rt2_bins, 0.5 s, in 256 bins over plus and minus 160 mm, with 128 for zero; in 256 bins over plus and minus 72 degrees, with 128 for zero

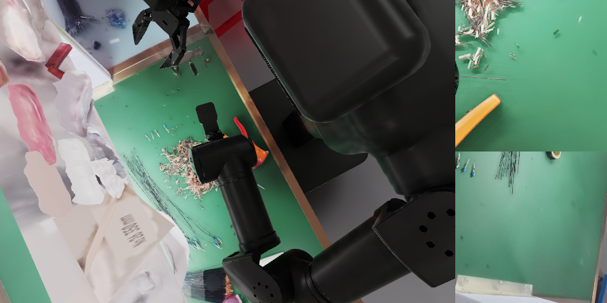R 275 -335 185, 79 22 -58, 29 -96 2, 95. L 204 -48 45, -5 -20 -98, -98 18 1, 1. Camera 234 77 1001, -5 -10 -99, -89 46 0

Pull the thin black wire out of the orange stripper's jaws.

0 128 128 128 128 128 128 0 129 129 127 128 128 128 255
